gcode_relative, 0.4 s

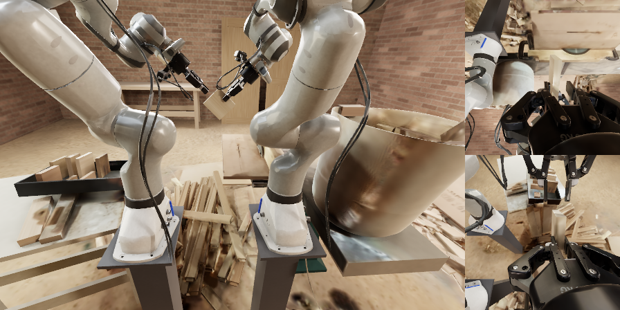R 368 -44 361, 0 70 -71, 100 0 0, 17. L 367 44 393, 0 -71 -71, 100 -2 1, 39. Camera -531 2 533, 89 -8 -45, -8 -100 3

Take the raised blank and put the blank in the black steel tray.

T1 G91 G1 X0.0 Y0.0 Z0.0 A0.0 B0.0 C0.0 S0.3
T2 G91 G1 X2.4 Y-26.7 Z-25.8 A-0.2 B-0.9 C-0.5 S39.3
